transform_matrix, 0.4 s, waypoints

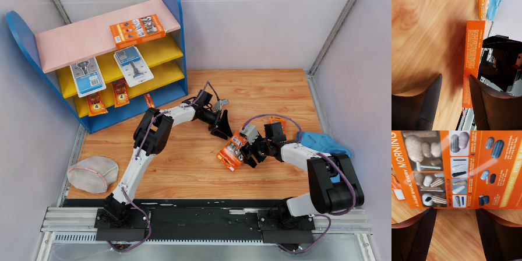R 264 -198 20, 36 51 -78, 78 -63 -5, 71. L 357 -110 32, -23 -87 -43, -28 -37 89, 47. Camera -159 2 961, 50 3 -86, 1 -100 -3
right matrix: 0.513 0.779 0.360 0.264 0.590 -0.625 0.511 -0.198 0.623 -0.050 -0.780 0.020; gripper: 0.071
left matrix: 0.931 -0.283 -0.230 0.357 -0.327 -0.367 -0.871 -0.110 0.162 0.886 -0.434 0.032; gripper: 0.047

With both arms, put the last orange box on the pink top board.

right matrix: 0.471 0.786 0.400 0.276 0.578 -0.617 0.533 -0.195 0.666 -0.020 -0.746 0.035; gripper: 0.070
left matrix: 0.948 -0.130 -0.290 0.344 -0.313 -0.228 -0.922 -0.118 0.053 0.965 -0.257 0.040; gripper: 0.070
